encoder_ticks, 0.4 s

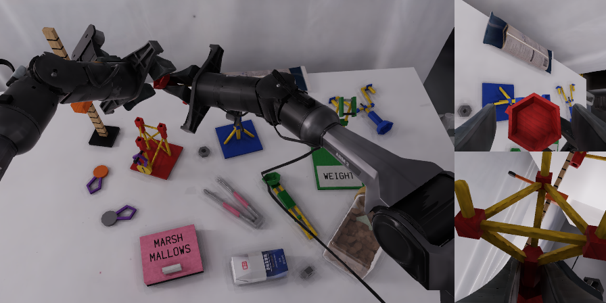R joints 36 122 -103 81 28 67, 482 106 249, 50 82 -29, -84 37 -40, 16. L joints -12 101 -89 -42 39 -14, 482 130 269, 64 -50 -58, 11 -69 71, 56. Camera 3 5 707, 58 1 -82, -4 -100 -4
2457,3434,879,2970,2367,2814,16,1914,3194,1037,1570,2494,1894,56

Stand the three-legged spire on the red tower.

2457,3434,879,2970,2367,2814,13,1916,3189,1043,1569,2492,1893,56
